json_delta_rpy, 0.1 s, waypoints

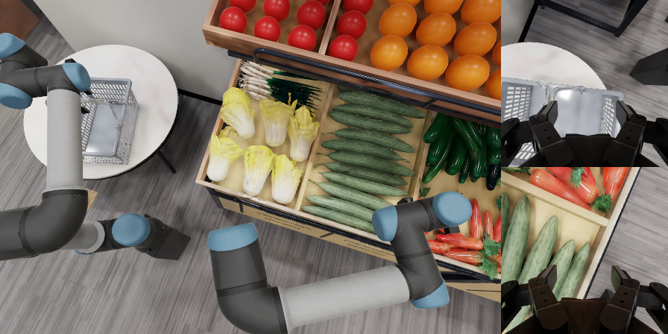R 431 -554 416, 5 -8 -100, -85 -53 0, 65. L 305 585 430, 12 -20 -97, -84 -55 1, 70. Camera 94 -199 1331, 29 16 -94, 48 -88 0

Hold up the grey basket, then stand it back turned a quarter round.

{"right": {"position": {"x": 3.4, "y": -14.8, "z": 0.1}, "rotation": {"roll": 0.3, "pitch": 0.4, "yaw": 1.1}}, "left": {"position": {"x": -0.3, "y": 16.2, "z": -0.8}, "rotation": {"roll": 0.8, "pitch": 0.8, "yaw": 1.1}}}
